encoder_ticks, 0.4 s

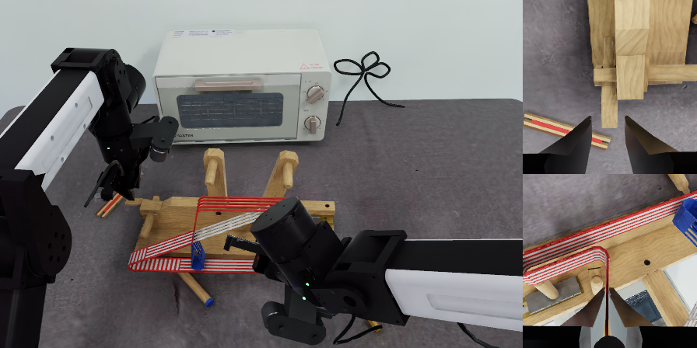R joints 53 97 60 -7 24 -125, 330 5 109, 71 27 -65, 5 90 43, 2. L joints -7 141 142 -88 -2 89, 479 245 89, 5 1 -100, -99 12 -4, 27. Camera -38 32 606, 73 -3 -69, -3 -100 0
2649,3152,2726,1963,2318,626,2,1964,3653,3667,1044,2028,3064,27

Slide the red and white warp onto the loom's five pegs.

2649,3154,2730,1966,2333,629,0,1964,3653,3667,1044,2028,3064,28
